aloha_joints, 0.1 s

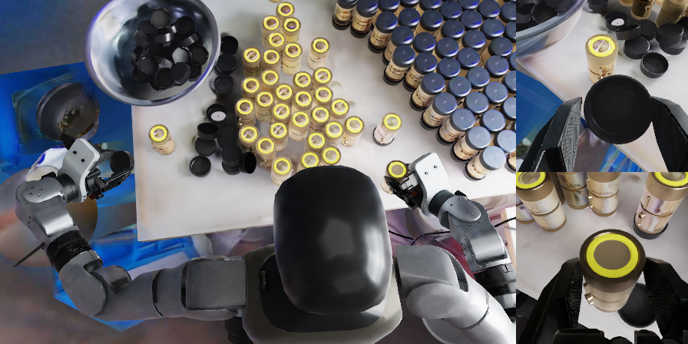R joints 30 -48 -16 -38 40 32 22, 206 -195 84, 69 41 -59, 50 -87 -2, 41. L joints -4 66 21 32 -26 3 -84, 248 328 123, 56 -60 -57, -72 -69 2, 45. Camera -40 78 949, 29 -1 -96, -5 -100 -1
[-0.077, 1.154, 0.370, 0.562, -0.460, 0.053, -1.462, 0.55, 0.521, -0.841, -0.282, -0.663, 0.694, 0.556, 0.386, 0.49]

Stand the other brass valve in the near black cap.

[-0.077, 1.154, 0.370, 0.562, -0.460, 0.053, -1.462, 0.40, 0.438, -0.890, -0.345, -0.676, 0.814, 0.721, 0.304, 0.27]
